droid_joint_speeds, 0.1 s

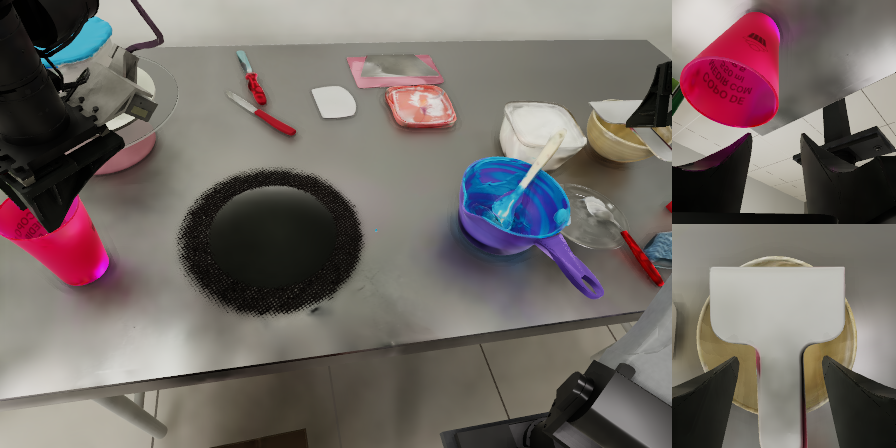R joints -49 145 138 -43 -33 -35, 460 -715 102, 76 -3 -65, -3 -100 2, 69. L joints -23 104 98 -82 -5 20, 292 214 168, 6 7 -100, -69 -72 -9, 40. Camera -15 -19 502, 59 -16 -79, -17 -98 8

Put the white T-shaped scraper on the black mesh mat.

[0.01, 0.07, 0.15, -0.13, 0.04, -0.02, 0.67, 0.00, 0.00, 0.00, 0.00, 0.00, 0.00, 0.55]
